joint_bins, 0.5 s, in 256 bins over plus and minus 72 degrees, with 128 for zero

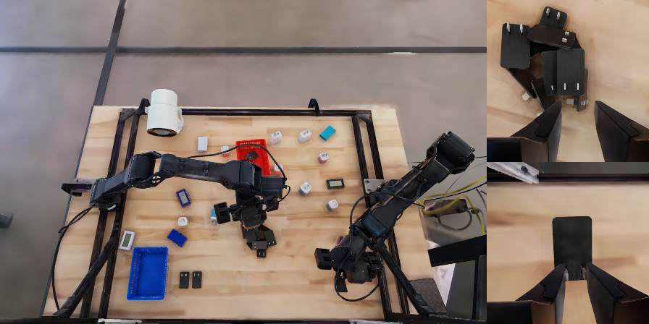R joints 43 78 35 -19 -20 -40, -241 -284 64, -54 11 -83, 6 99 9, 15. L joints -2 133 117 -70 19 71, -77 -2 91, -33 -5 -94, -26 97 4, 23. Camera -302 15 1041, 41 -1 -91, 0 -100 1

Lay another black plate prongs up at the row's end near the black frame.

148 162 161 92 161 137 0 126 132 121 140 129 126 71
